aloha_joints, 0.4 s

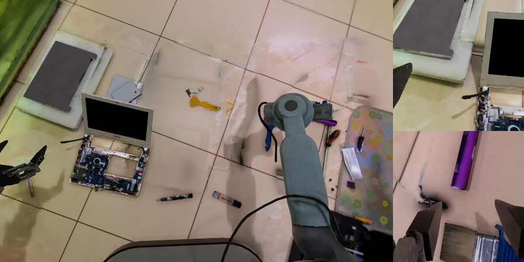R joints -51 82 28 72 68 10 70, 478 -425 107, 20 -53 -83, -97 -1 -22, 51. L joints 106 -59 -52 -105 -29 15 19, 365 419 236, 81 -12 -58, -15 -99 0, 101. Camera 301 -3 793, 17 -7 -98, -2 -100 7
[1.843, -1.021, -0.915, -1.834, -0.501, 0.255, 0.329, 1.00, -0.894, 1.424, 0.492, 1.250, 1.194, 0.168, 1.230, 0.51]

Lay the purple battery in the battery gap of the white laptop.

[1.860, -0.987, -0.983, -1.760, -0.535, 0.220, 0.396, 1.00, -0.735, 1.460, 0.525, 1.052, 1.180, 0.403, 1.289, 0.59]
